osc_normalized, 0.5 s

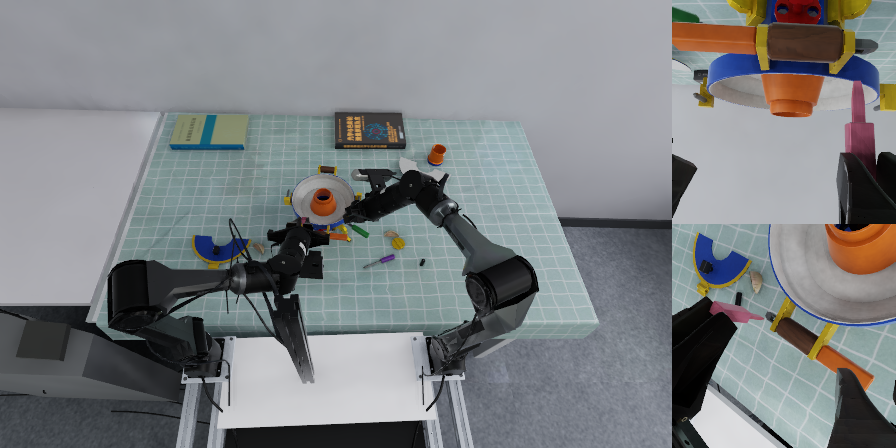R 289 -64 211, 15 58 -80, 40 -78 -48, 24. L 271 58 211, 86 -11 -50, 10 99 -3, 13. Camera -194 -8 968, 52 -2 -85, -1 -100 2

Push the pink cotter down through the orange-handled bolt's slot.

[-0.011, 0.033, -0.006, 0.007, 0.018, 0.017, 0.50, 0.000, 0.000, -0.012, 0.000, 0.000, 0.000, 1.00]
